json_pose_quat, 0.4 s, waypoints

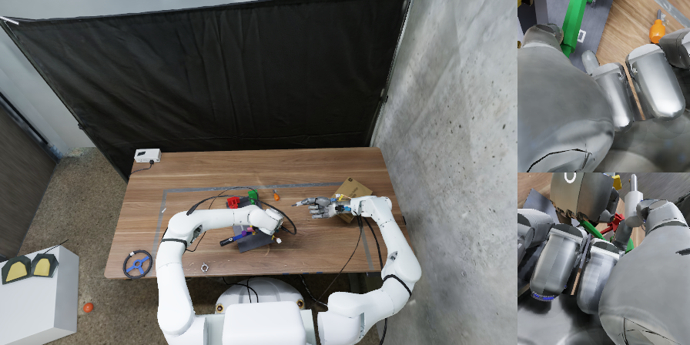R 525 -194 240, -12 95 30, -14 -31 94, 12, tips -37 -153 228, -37 -174 230, -13 -144 130, 6 -146 130, 25 -150 123. L 528 -16 108, 65 56 -51, 25 -79 -56, 29, tips -36 143 235, -36 179 235, -12 143 138, 9 144 134, 28 149 125. Camera -86 2 1391, 56 -1 -83, -4 -100 -2
{"right": {"position": [0.525, -0.194, 0.240], "rotation": [0.019, -0.091, 0.585, 0.806], "gripper": 0.012, "thumb": [-0.037, -0.153, 0.228], "index": [-0.037, -0.174, 0.230], "middle": [-0.013, -0.144, 0.130], "ring": [0.006, -0.146, 0.130], "little": [0.025, -0.150, 0.123]}, "left": {"position": [0.528, -0.016, 0.108], "rotation": [0.322, -0.869, -0.004, -0.376], "gripper": 0.029, "thumb": [-0.036, 0.143, 0.235], "index": [-0.036, 0.179, 0.235], "middle": [-0.012, 0.143, 0.138], "ring": [0.009, 0.144, 0.134], "little": [0.028, 0.149, 0.125]}}

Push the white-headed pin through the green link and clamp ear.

{"right": {"position": [0.525, -0.194, 0.239], "rotation": [0.019, -0.091, 0.586, 0.805], "gripper": 0.000, "thumb": [-0.038, -0.153, 0.229]}, "left": {"position": [0.529, -0.015, 0.106], "rotation": [0.327, -0.871, 0.002, -0.367], "gripper": 0.034, "index": [-0.036, 0.180, 0.235]}}
